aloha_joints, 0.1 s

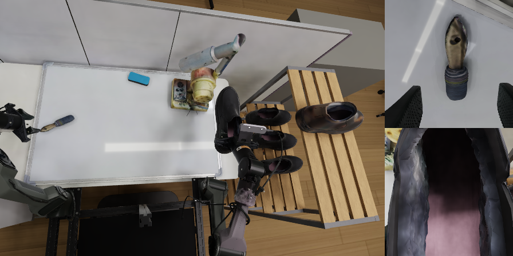R joints -17 38 -51 6 63 -12, 191 -350 324, 67 -13 -73, -15 -99 4, 75. L joints 36 105 -64 -26 59 -68, 309 424 105, 18 -34 -92, 89 45 1, 55. Camera 2 7 1057, 27 -25 -93, -9 -97 24
[0.622, 1.827, -1.115, -0.447, 1.021, -1.178, 0.55, -0.302, 0.663, -0.887, 0.107, 1.093, -0.202, 0.74]

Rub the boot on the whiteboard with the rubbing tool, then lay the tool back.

[0.622, 1.827, -1.115, -0.447, 1.021, -1.178, 0.55, -0.558, 0.658, -0.867, 0.092, 1.098, -0.150, 0.34]
